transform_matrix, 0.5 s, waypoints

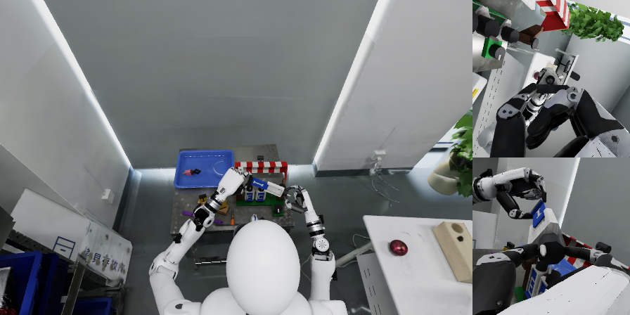R 461 -167 220, 43 88 20, 85 -47 24, 28, tips -5 110 212, -5 156 204, -15 117 145, -33 120 143, -51 125 142. L 503 -9 257, 11 -93 -36, 37 -30 88, 35, tips 86 97 177, 88 162 182, 74 120 126, 90 121 117, 107 125 111. Camera -59 52 1117, 62 -1 -78, -1 -100 0
right matrix: -0.307 0.847 0.433 0.461 -0.065 -0.473 0.879 -0.167 0.949 0.242 0.200 0.220; gripper: 0.028; thumb: -0.005 0.110 0.212; index: -0.005 0.156 0.204; middle: -0.015 0.117 0.145; ring: -0.033 0.120 0.143; little: -0.051 0.125 0.142
left matrix: 0.923 0.368 0.114 0.503 0.232 -0.296 -0.927 -0.009 -0.308 0.881 -0.359 0.257; gripper: 0.035; thumb: 0.086 0.097 0.177; index: 0.088 0.162 0.182; middle: 0.074 0.120 0.126; ring: 0.090 0.121 0.117; little: 0.107 0.125 0.111

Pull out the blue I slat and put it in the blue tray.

right matrix: -0.304 0.849 0.432 0.461 -0.063 -0.471 0.880 -0.167 0.951 0.240 0.197 0.220; gripper: 0.000
left matrix: 0.859 0.481 0.178 0.526 0.327 -0.247 -0.912 0.061 -0.395 0.841 -0.370 0.243; gripper: 0.000
